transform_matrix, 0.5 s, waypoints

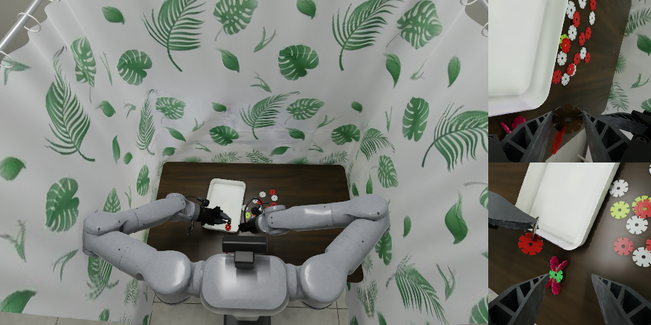R 266 10 133, 15 45 -88, 28 -87 -40, 41. L 299 91 116, 0 -81 -59, 17 -58 80, 31. Camera -122 -12 1320, 52 3 -85, 3 -100 -1
right matrix: 0.947 0.284 0.148 0.266 0.191 -0.872 0.452 0.010 0.257 -0.399 -0.880 0.133; gripper: 0.041
left matrix: 0.986 0.168 0.000 0.299 0.099 -0.581 -0.808 0.091 -0.135 0.796 -0.590 0.116; gripper: 0.031

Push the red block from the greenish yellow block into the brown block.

right matrix: 0.978 0.191 0.081 0.329 0.164 -0.952 0.260 -0.012 0.127 -0.241 -0.962 0.105; gripper: 0.040
left matrix: 0.999 -0.044 0.005 0.275 -0.022 -0.587 -0.809 0.093 0.038 0.808 -0.588 0.116; gripper: 0.024
